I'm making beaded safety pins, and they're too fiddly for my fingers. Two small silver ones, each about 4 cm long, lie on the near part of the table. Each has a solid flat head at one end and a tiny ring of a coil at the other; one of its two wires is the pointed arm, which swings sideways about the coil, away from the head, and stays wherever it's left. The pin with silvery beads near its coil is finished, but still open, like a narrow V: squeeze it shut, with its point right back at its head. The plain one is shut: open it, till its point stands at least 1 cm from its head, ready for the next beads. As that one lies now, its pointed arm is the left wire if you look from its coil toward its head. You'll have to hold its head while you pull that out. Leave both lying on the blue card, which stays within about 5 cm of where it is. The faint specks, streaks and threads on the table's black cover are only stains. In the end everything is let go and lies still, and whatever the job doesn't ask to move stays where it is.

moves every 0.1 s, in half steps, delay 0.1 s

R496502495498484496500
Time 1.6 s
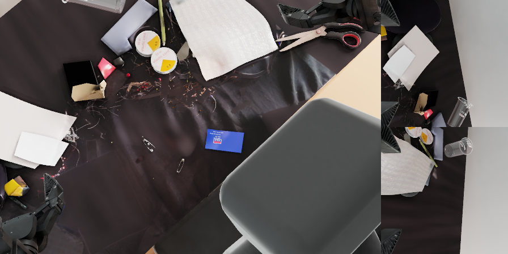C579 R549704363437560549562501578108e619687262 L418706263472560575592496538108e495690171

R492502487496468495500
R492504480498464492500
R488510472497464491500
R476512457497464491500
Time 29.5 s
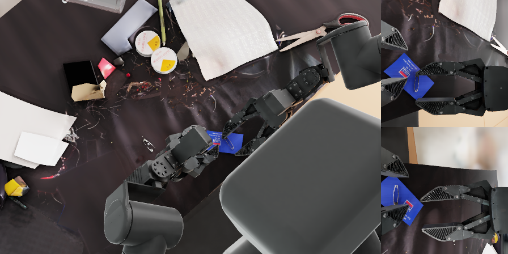C579 R522752285435556449440503580045e626657322 L512750288551575543562502422046e470689178

R504508498
R504506498
R504506498
R504504498
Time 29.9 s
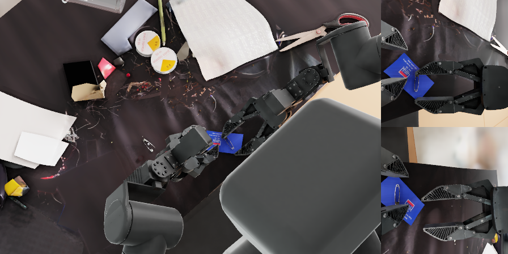C579 R522752285435556449440503580045e626657322 L512750288551575543562502422046e470689178

R506504499
R506504499
R504504498
R504504498
R504504498
R504504498
R504504498
R504504498
R504504498
R504498498 L509502504503502499500
R504492498 L519504511503504499500
R503492495 L524504514
R501494496 L523504516500504500500
R497494498 L514504507
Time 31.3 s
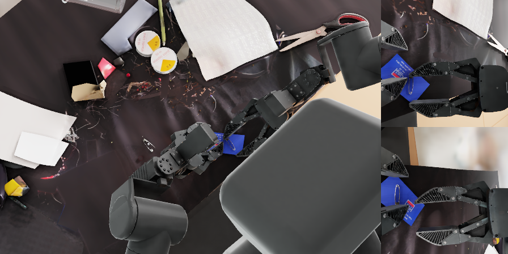C579 R523752285435556448440504580046e627657322 L515751290552574543560503420046e471690180

R497498501 L511502508
R497500501 L513504509500502500500
R497502501 L516502509
R497502501 L507502505
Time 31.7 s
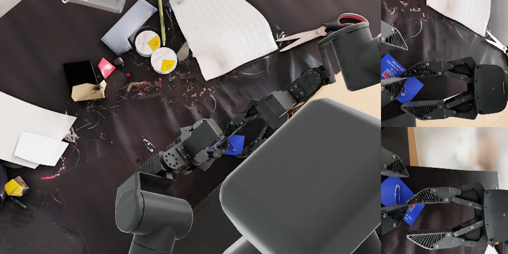C579 R523752284435556448440504580046e627657322 L518751292553574542559503419046e472691183

R499504502 L508502503
R501504503 L507504505
R501506503 L510504507
R502508504 L508506506
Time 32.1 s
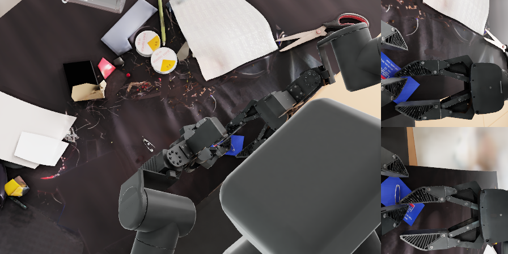C579 R522752284435555448440504580046e626657322 L520752293553574542559503419046e473692184

R502510504 L508506506
R504508505 L505502503
R504508505
R504508505
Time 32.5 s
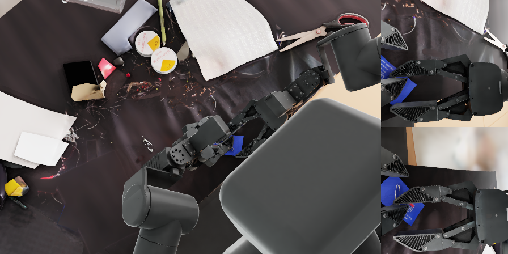C579 R522752284435555448439503580046e626658322 L521752294553574541559503419046e474692185

R504508505
R505508503
R504508505
R504508505
R504508505
R505508503
R505508503
R504508505
R504508505
R504508505
R503504502 L501498496
R502500501 L500498493
L500500493
R502494501 L499500494
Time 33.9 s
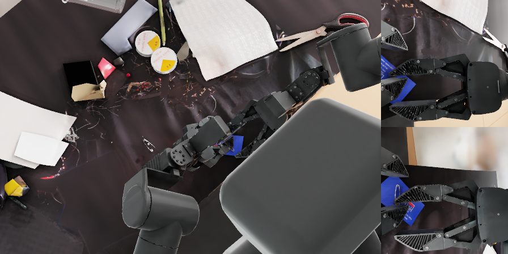C579 R522752284435555448440503580046e626657322 L521752293553574542559503419046e473692184

R502490501 L499500494
R501488503 L500500493
R499488502 L499502494
R498488499
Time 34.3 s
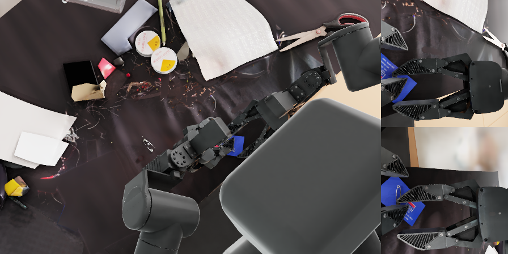C579 R523752284436557448440504580046e627656322 L521751293553574542559503419046e473692184

R496490499
R494492501
R494492501
R494492501
R494492501
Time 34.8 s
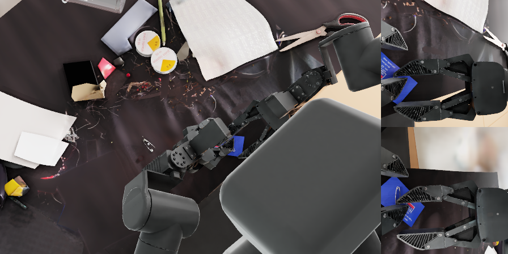C579 R523751284436557448440504580046e627656322 L521752292553574542559503419046e473692184

R496494502
R496496502
R496496502
hold
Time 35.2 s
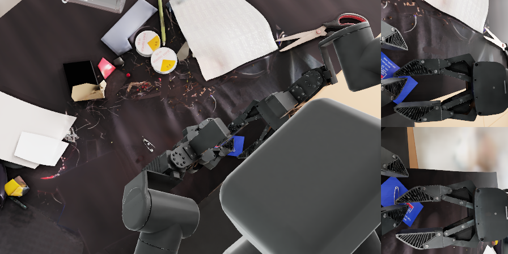C579 R523751284435556448440504580046e627656322 L521752292553574542559503419046e473692183

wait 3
R499500497 L501500498
R499502494 L504502498
R501506496 L504500498
R501508496
